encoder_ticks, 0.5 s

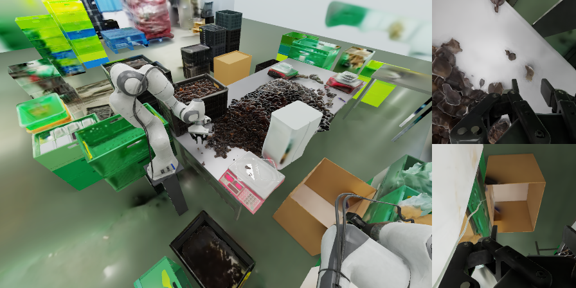R joints 3 -63 9 -160 5 125 7, 345 -440 399, 48 2 -88, 0 100 2, 87. L joints -10 -21 12 -173 -4 146 -44, 273 495 90, -12 -10 -99, -72 69 2, 37. Camera -131 -254 994, 40 54 -74, 80 -60 0
2086,1327,2147,228,2101,3476,2125,87,1937,1811,2180,82,2007,3712,1548,37

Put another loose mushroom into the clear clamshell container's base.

2086,1327,2147,228,2101,3476,2125,87,1975,1812,2196,61,2023,3755,1549,36
